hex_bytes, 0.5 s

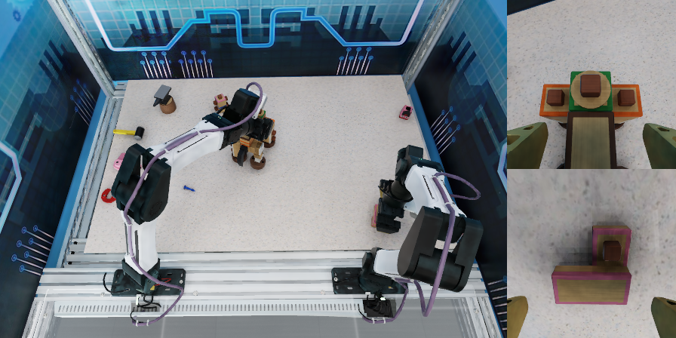R 363 877 353, 0 100 0, -26 0 -97, 92. L -8 788 618, 31 69 66, 91 -1 -42, 69. Camera 933, -2 87 49, 100 2 0

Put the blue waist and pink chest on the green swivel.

8008008008008008000278048017DB8027FE7F6301
